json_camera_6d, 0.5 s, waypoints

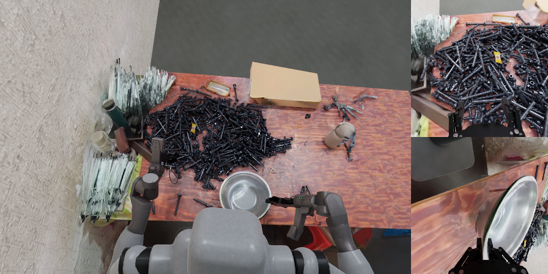R 279 286 1127, -61 16 77, -74 -44 -50, 9. L -173 68 1187, 17 -45 88, 98 14 -12, 70. Camera 1217, -1 -45 -89
{"right": {"position": [0.279, 0.286, 1.127], "rotation": [-0.259, 0.882, -0.393, -0.745, -0.441, -0.500], "gripper": 0.009}, "left": {"position": [-0.173, 0.068, 1.187], "rotation": [0.069, -0.881, -0.468, 0.984, 0.138, -0.116], "gripper": 0.070}}

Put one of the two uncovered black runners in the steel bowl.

{"right": {"position": [0.310, 0.277, 1.087], "rotation": [-0.256, 0.881, -0.399, -0.750, -0.441, -0.493], "gripper": 0.038}, "left": {"position": [-0.173, 0.068, 1.187], "rotation": [0.069, -0.881, -0.468, 0.984, 0.138, -0.116], "gripper": 0.070}}
